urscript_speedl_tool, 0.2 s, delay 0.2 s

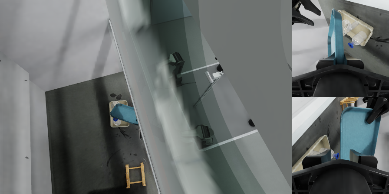R -76 1136 461, -32 40 -86, -8 -92 -39, 42. L -51 1103 287, -72 46 52, 0 75 -67, 14. Camera 1325, 0 92 39, 100 0 0

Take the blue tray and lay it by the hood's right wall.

speedl(in_tool([0.000, 0.000, 0.000, 0.00, 0.00, 0.00]), a=5) # right
rq_move(131) # right
speedl(in_tool([0.000, 0.000, 0.000, 0.00, 0.00, 0.00]), a=5) # left
rq_move(255) # left
